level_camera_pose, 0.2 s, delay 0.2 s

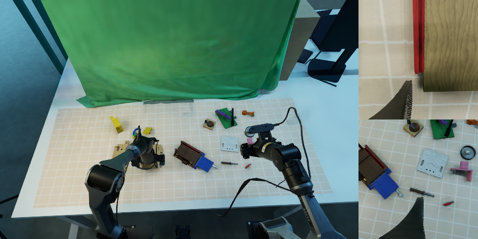R 265 762 388, -12 82 56, 98 -1 22, 77. L -162 1001 413, -2 100 -1, 100 2 4, 99. Camera 1027, -2 83 56, 100 2 0
R566690347488582556598499522077 L460750353498600499600502504099

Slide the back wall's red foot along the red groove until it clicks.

L460754353498600500600502503099
